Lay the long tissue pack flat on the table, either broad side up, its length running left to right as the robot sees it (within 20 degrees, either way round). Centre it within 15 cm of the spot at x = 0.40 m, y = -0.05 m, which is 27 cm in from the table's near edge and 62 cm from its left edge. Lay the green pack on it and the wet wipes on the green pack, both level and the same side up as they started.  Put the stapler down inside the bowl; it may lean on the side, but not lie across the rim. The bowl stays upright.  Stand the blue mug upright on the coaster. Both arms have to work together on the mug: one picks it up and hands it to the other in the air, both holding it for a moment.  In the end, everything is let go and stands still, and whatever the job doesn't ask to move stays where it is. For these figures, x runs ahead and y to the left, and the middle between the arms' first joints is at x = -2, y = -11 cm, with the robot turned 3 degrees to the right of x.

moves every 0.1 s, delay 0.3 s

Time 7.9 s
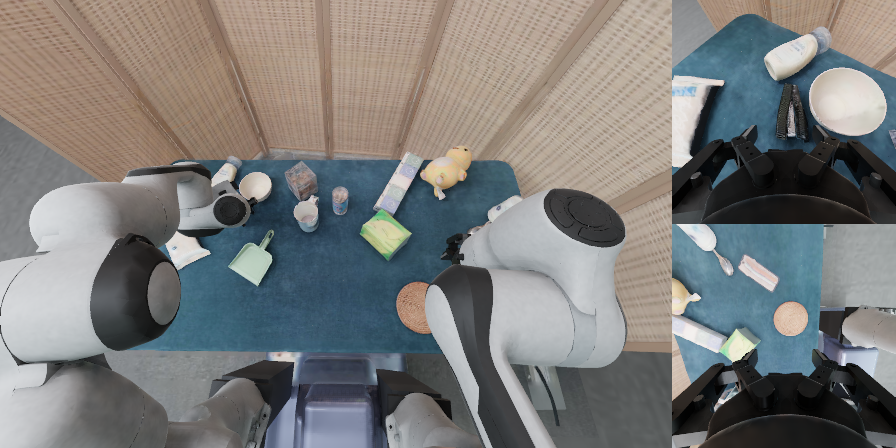C567 R557641277500600500495500400085e552555159 L408707351468585541582503558085e426570258

L505510502500502495500
L505510502500501495500
L505511502500501496500
L505511502500501496500
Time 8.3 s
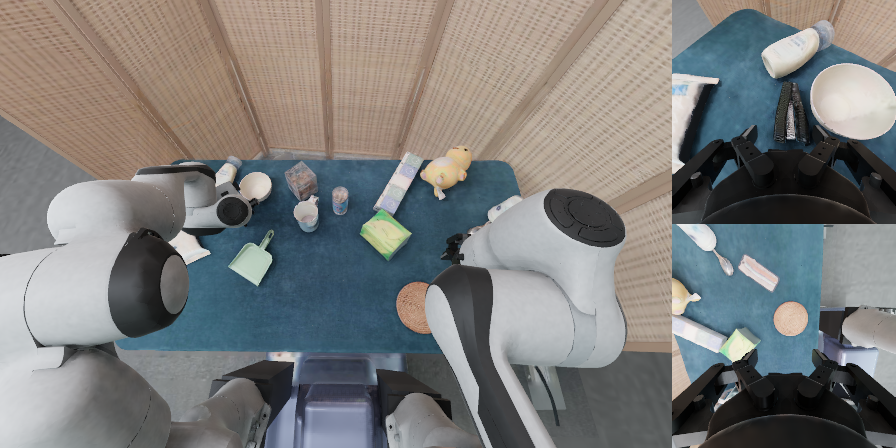C567 R557641277500600500495500400085e552555159 L408710352468585541582503557085e427572261

L505509501500501496500
L506506500500501495500
L506504500500500495500
L506502499500500495500
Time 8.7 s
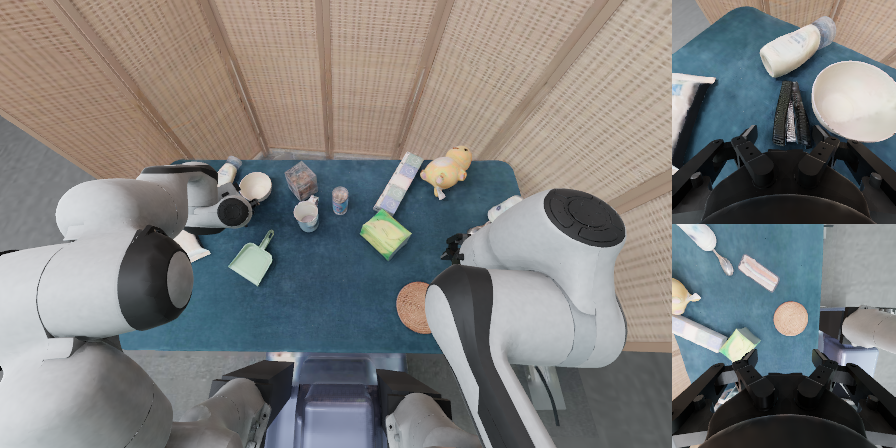C567 R557641277500600500495500400085e552555159 L407713352468585541582504557085e427574262

L506502499500500495500
L506502498500500495500
L506502498500500495500
L506502498500500495500
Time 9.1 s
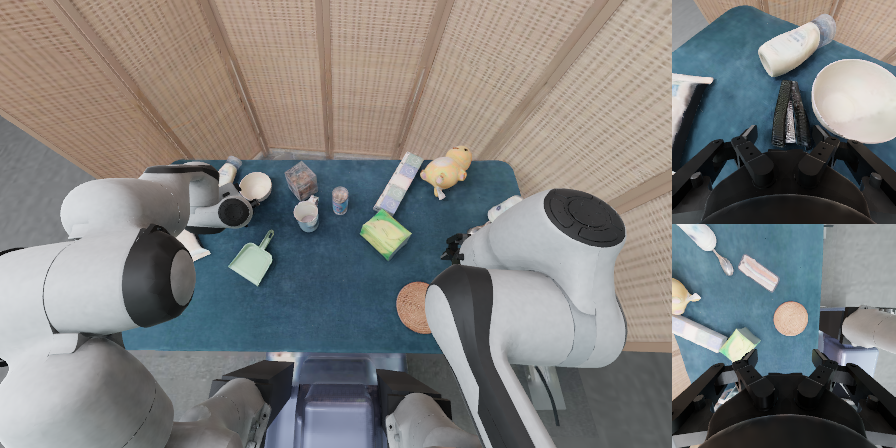C567 R557641277500600500495500400085e552555159 L407713353468585541582504557085e427574263

L506502498500500495500
L506502498500500495500
L505502498500500496500
L503502499500499497500
L501501499
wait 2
